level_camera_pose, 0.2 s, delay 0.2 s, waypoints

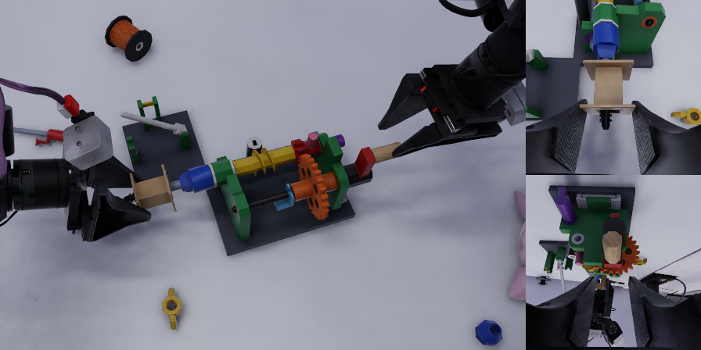R 193 540 346, -33 94 -6, 32 5 -94, 34. L -127 616 294, 91 33 25, 30 -10 -95, 46. Camera 706, 5 88 47, 100 -5 0
R548635336467594494532505406034 L468654323591533525530490405046

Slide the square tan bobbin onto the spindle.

R548635336467594493532504405035 L469655325590535528532491406000
